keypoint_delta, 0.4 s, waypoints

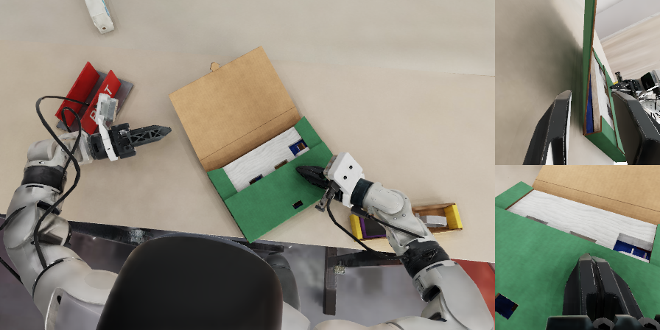R 104 643 185, -78 41 47, 51 0 86, 0. L -158 623 258, 94 15 32, 28 -87 -41, 31. Camera 684, 0 96 29, 100 0 0

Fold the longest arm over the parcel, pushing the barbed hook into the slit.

R485480441517504528522504524 L498500500501496500498504504
